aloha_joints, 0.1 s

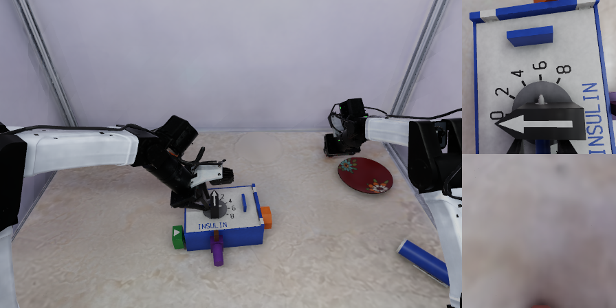R joints 5 143 113 -23 1 1, 615 -327 25, 60 6 -80, 10 -99 0, 41. L joints -39 110 81 -36 19 46, 322 74 104, 11 -51 -85, -99 -5 -10, 25. Camera -169 10 665, 77 0 -64, 0 -100 0
[-0.682, 1.914, 1.420, -0.633, 0.326, 0.795, 0.26, 0.095, 2.491, 1.970, -0.396, 0.009, 0.010, 0.43]

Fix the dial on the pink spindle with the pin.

[-0.661, 1.864, 1.450, -0.735, 0.323, 0.810, 0.27, 0.102, 2.506, 1.976, -0.389, 0.023, 0.023, 0.43]
